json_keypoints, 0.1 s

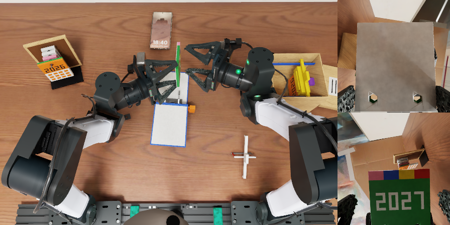R 393 -36 214, 45 89 -13, -16 -7 -99, 93. L 349 8 215, 44 -90 -1, 16 7 98, 79. Camera 3 20 883, 34 0 -94, 0 -100 0
{"right": {"points": [339.2, -141.9, 229.4, 401.7, -32.0, 269.2, 383.9, -39.4, 158.2]}, "left": {"points": [296.2, 115.5, 215.3, 357.0, 11.3, 263.5, 341.2, 4.3, 165.6]}}

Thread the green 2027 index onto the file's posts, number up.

{"right": {"points": [340.5, -137.2, 225.4, 403.4, -27.2, 264.6, 384.7, -34.9, 153.4]}, "left": {"points": [296.3, 115.5, 215.5, 354.0, 9.9, 243.3, 344.7, 5.8, 186.0]}}
